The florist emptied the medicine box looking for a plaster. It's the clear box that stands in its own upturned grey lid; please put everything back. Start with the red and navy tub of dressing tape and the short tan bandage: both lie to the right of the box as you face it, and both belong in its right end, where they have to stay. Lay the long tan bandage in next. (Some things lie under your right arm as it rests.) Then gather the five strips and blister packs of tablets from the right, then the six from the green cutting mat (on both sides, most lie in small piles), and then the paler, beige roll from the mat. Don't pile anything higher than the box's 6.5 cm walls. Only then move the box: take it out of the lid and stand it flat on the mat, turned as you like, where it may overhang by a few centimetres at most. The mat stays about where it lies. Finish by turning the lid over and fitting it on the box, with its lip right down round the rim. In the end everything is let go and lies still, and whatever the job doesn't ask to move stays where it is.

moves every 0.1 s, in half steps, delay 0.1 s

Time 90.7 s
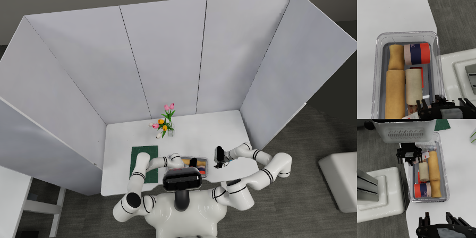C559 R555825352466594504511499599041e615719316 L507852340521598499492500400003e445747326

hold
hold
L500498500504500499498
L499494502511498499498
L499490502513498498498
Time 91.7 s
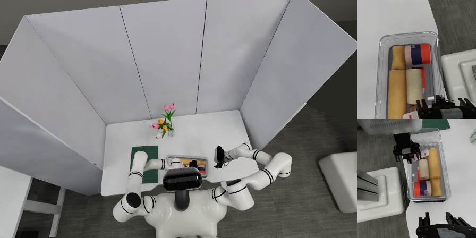C559 R555825352466594504511499599041e615719316 L506847340521597508493510401002e441745328

L504496501
L504498501
L504498501
L504498501
hold
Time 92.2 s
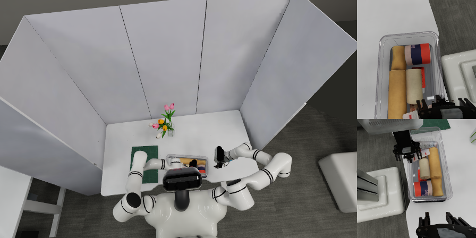C559 R555825352466594504511499599041e615719316 L507846340521597509493510401002e441744328

hold
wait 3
L488500504500490500499
L473500510500482500499
L452502517499472502499
L440502520499464502499
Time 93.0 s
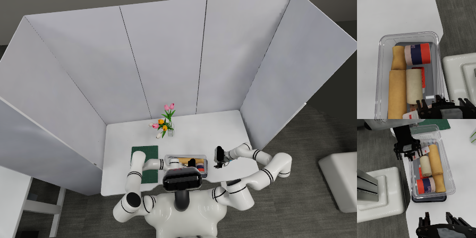C559 R555825352466594504511499599041e615719316 L504846341521597511503510401002e438745327

L435500522499460502499
L437500523500460500499e451520475
L437500523500460500499e453522471
L436502520500460500499
L435502522499460502499
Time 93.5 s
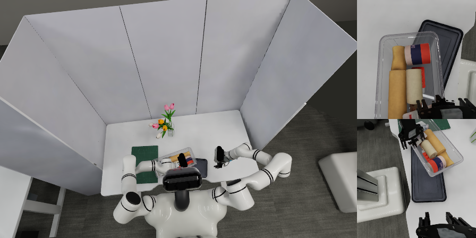C559 R555825352466594504511499599041e615719316 L488846347516597517538510408002e426748323

L435502522499460502499
L436500520500460500499
L436500520500460500499
L436500520499460502499
L436500520499462502499
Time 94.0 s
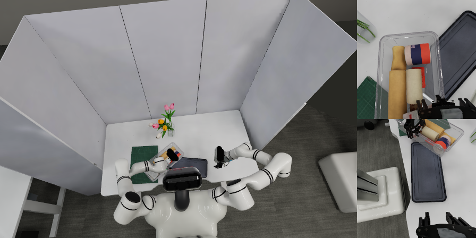C559 R555825352466594504511499599041e615719316 L472846352509597521569510428002e418749318

L436502520500462500499e476514473
L433502522502460501499e480514472
L433502517499458502499
L434502520499460502499
L434500520499460502499
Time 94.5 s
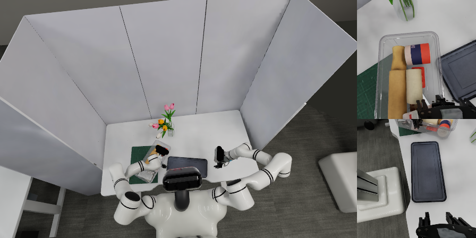C559 R555825352466594504511499599041e615719316 L457846358500597523590510457002e413751313

L435502518499460502499
L435502518498460499499
L437502517498460499499
L454516512499470502499e505516487
L473532504499484502499e513522487
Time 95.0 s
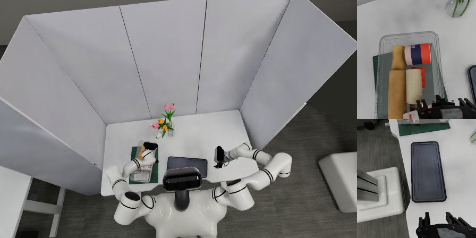C559 R555825352466594504511499599041e615719316 L441846363492597522599510491002e410751311

L493534496498494499499
L499526497
L501514498500500500521
L499506496500500500521
L498502495498500499516
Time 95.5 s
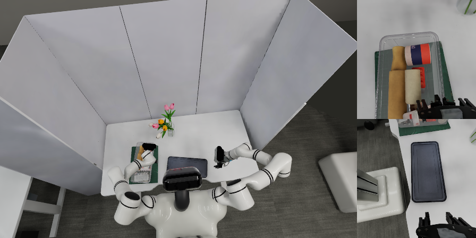C559 R555825352466594504511499599041e615719316 L439852364491597522599510496012e413754310

L498502495
L498502495
L499502496
hold
hold
R480510495499498496477 L499480497
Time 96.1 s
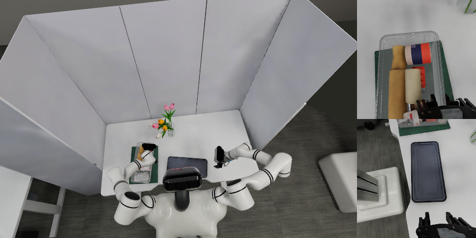C559 R555825352466594504511499599041e614720317 L439852364491597522599510496022e412753310

R461522489499498491477 L499458497
R422536480498494487487 L500428500501498498500
R399550474499494483500 L503410497499496497500
R377554471500490481500 L510394491494494487513
R374558466498490480500 L518386483491490478513
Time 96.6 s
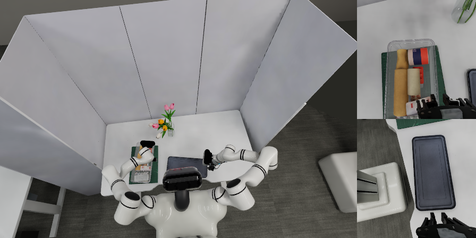C559 R542834348479598503513500599019e603729328 L441835362495598520600506498024e407748311

R372560465498490480500e349602546 L519388481489488477508e471466499
R372562461496492480500e333594526 L522396480489490477500e479472499
R378564461497494484500 L516426484493494483500
R389566466498492487500 L508450490495496490500
R427554477497496490500 L504476493498498495500
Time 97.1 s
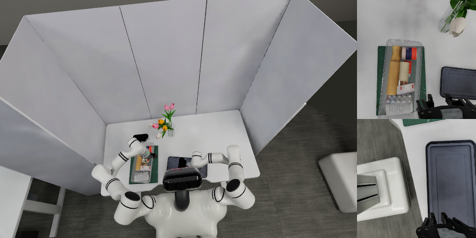C559 R511853341498600501509500600019e566750337 L446810357512599511599487507034e400740311

R452542486 L503492499
R480522495
R491506495
hold
hold
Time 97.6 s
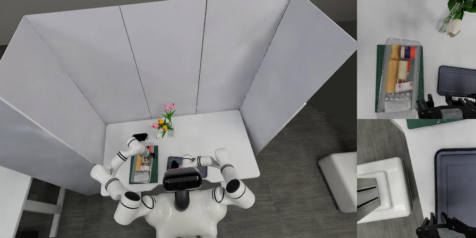C559 R505858339500600499508501600019e554754335 L446809357513598511599486507034e400739311

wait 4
R501504503
R502508501
R503510499503498499500
R501508496
R499510496
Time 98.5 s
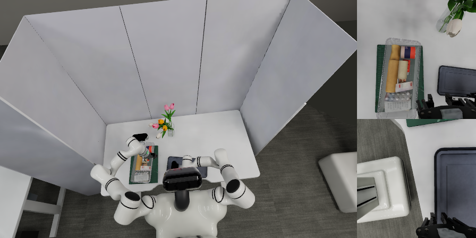C559 R505859339500600501507499600019e553754334 L446809357513598512599486507034e400739311

R501512498
R503512499e494496504
R501508496e496492507
R499504502
R501508503
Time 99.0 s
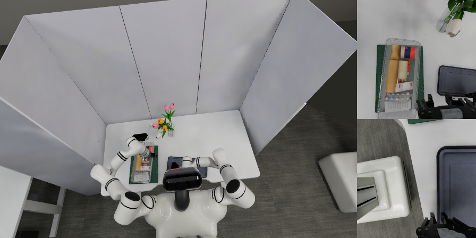C559 R505861339500600501507499600019e552754334 L446809357513598512599486507034e400739311

R500510500
R499508496
R499506496
R501506496
R501506496
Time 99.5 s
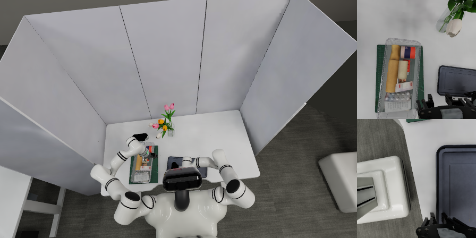C559 R505863339500600501507499600019e551754334 L446809357513598512599486507034e400739311

R501506496
R501506498
R501506498
R500500500
hold
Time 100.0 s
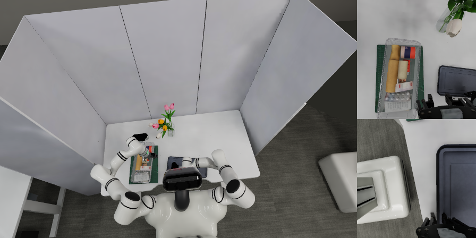C559 R505864339500600501507499600018e551755333 L446809357513598512599486507034e400739311

R500498500
R500496500
R500498500
R500500500500500500492
R501500498500500500492
R501502498500500500485
R501504498500500500489
hold
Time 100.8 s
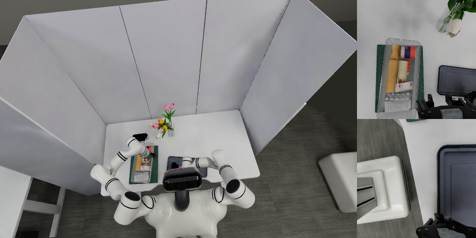C559 R505864340500600501507499600002e551754333 L446809357513598512599486507034e400739311

hold
R503494499
R503486499
R502468501
R501454504
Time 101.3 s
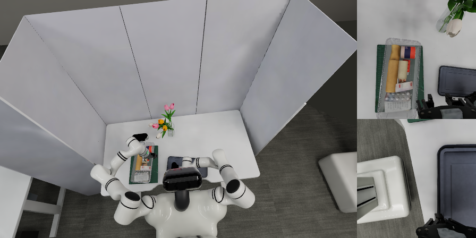C559 R505862339500600501507499600002e552754334 L446809357513598512599486507034e400739311

R501470504
R503490503
hold
hold
hold
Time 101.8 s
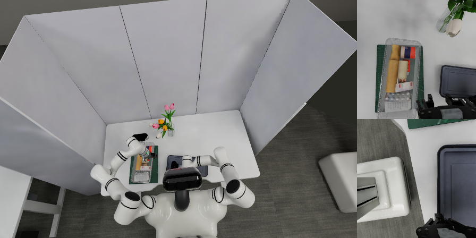C559 R505857339500600501507499600002e555751336 L446809357513598512599486507034e400738312

hold
R497488501501498511499 L513480500498500495500
R494476500499498521499 L524462498497500490500
R497458503499498534499 L543428498498500482500
R492444504499496546499 L556406491495502477500
R496436507500496551499 L566392493494502475500
R500434506499498552499 L566390491494502475500
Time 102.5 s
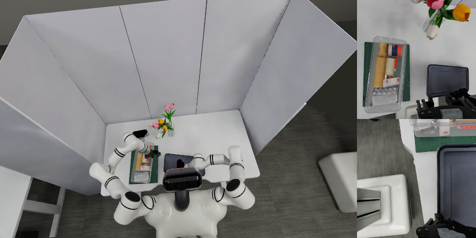C559 R501846338471596499501501600002e574749336 L456793356527596508596472508034e400734315

R497434503498498554499e617478447 L576406494495502477500
R498434506499500552499e596474448 L584424497496502480500
R497440501497502547499 L572460499498504489500
R502462507496504530499 L535488501
R499464508494506530499 L527500503
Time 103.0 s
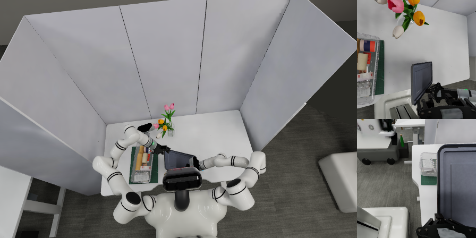C559 R498829338432573496493500600002e599744324 L473775355542591503590458508034e406728322

R496470501496502524499 L518500504
R497466490490502530499 L510500501
R489446494498496544499
R491456495492502537499
R491472489491500527499
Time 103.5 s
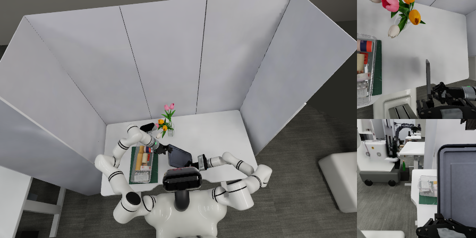C559 R497818339414550494491497600002e602752311 L476775355542591503590458508034e408728324

R492486497495500513499
R497498497
hold
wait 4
L510518501
L521536505
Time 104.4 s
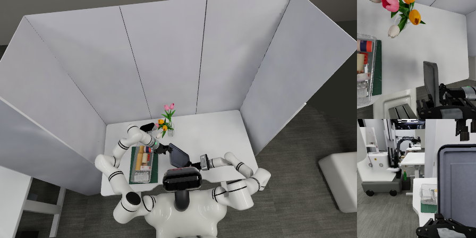C559 R496816338410542493492500600002e600756307 L477776355542591503590458508034e408728324

L522542503500500500493
L518538502500498500493
L511522499500500500469
L504506499500500500472
L500500500500500500485
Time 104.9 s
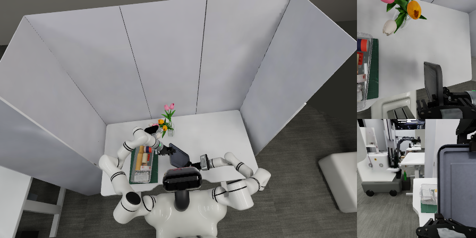C559 R496816338410542493492500600002e600756307 L481784356541591503591458508013e410733324

L500500500500500500492
L500500500502500501492
L500500500502500501492
hold
hold
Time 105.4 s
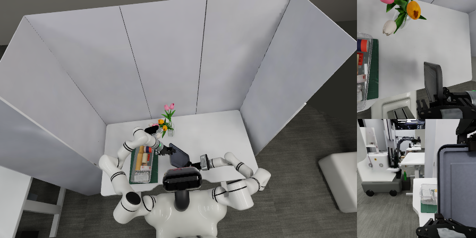C559 R496816338410542493492500600002e600756307 L481784356541591504591459508009e410733324

hold
R500498500500500500521
R500498500500500500521
R522490503500500500516
R545482505
R575468509 L480498495508508496492
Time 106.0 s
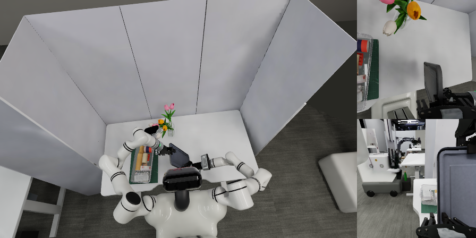C559 R498814339409542492491500600021e601754307 L481784356541591504591459508010e409733322

R595458507 L462500493516516495492
R582468507501500498539 L430502489528526493492
R558480503501500498539 L410500484538538488492
R530492504501500498526 L393504480542538487492
R512500502501500498507 L391504480542538487492
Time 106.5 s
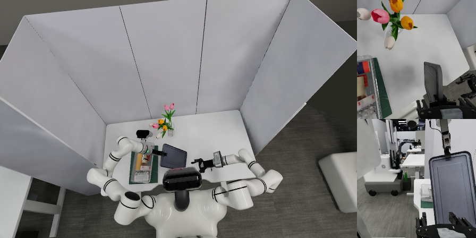C559 R515806340409542492491499600057e609747303 L466783353550585515585455471010e397738306

L395508475543538491492
L402508473546536495492
L416512467548532502492
L427514467551528505492
L439518462554526510492
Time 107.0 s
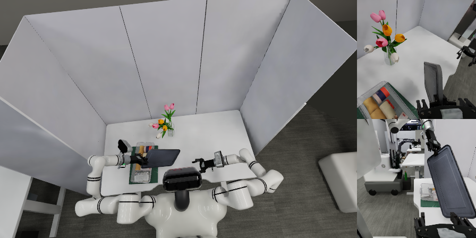C559 R516806340410542492491499600060e610746303 L440785347560574531563480425010e390745274

L445520462555522512492
L455522459556520515492
L459522461556516515492
L460524463556514517492
L459526465557514519492
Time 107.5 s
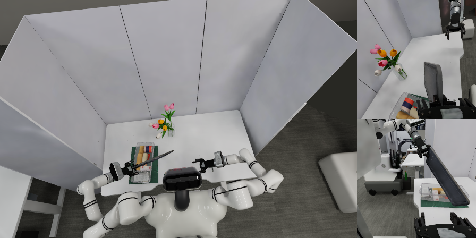C559 R516806340410542492491499600060e610746303 L427791337559560553541534416010e403754250

L463534473556510523492
L466542482554506527492
L471552492553500531492
L473560499552494534492
L484570503547482535492
